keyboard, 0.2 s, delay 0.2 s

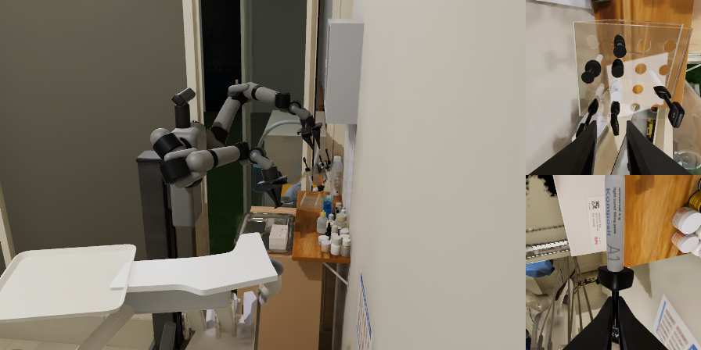R 55 661 1511, 25 93 -26, 95 -29 -12, 4. L 223 557 1870, 33 94 -8, -92 34 20, 24. Camera 810, 0 34 94, 100 0 0

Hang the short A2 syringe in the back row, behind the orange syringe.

R> x4 L> d4 f5 w10 q2 j1 x1
